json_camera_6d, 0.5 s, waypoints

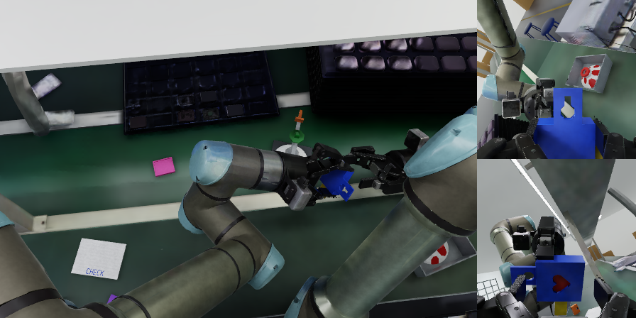R 240 27 841, -93 8 -36, -34 -56 75, 78. L 208 44 813, 86 13 49, -38 82 44, 63. Camera 1024, 0 -43 -90
{"right": {"position": [0.240, 0.027, 0.841], "rotation": [0.147, -0.822, -0.550, -0.338, -0.564, 0.753], "gripper": 0.078}, "left": {"position": [0.208, 0.044, 0.813], "rotation": [0.346, 0.565, -0.749, -0.376, 0.815, 0.440], "gripper": 0.063}}

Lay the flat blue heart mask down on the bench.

{"right": {"position": [0.227, 0.027, 0.836], "rotation": [0.150, -0.822, -0.549, -0.340, -0.564, 0.752], "gripper": 0.078}, "left": {"position": [0.208, 0.044, 0.814], "rotation": [0.347, 0.564, -0.749, -0.376, 0.815, 0.440], "gripper": 0.053}}
